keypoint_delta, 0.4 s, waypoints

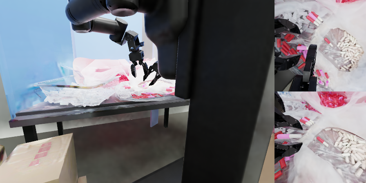R 69 182 958, -51 77 39, 76 61 -22, 14. L 24 133 912, 21 95 21, 94 -13 -33, 33. Camera 251, 0 25 97, 100 -1 0

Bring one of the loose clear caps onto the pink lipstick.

R504492527537540467519516471 L466474454517485531509487534
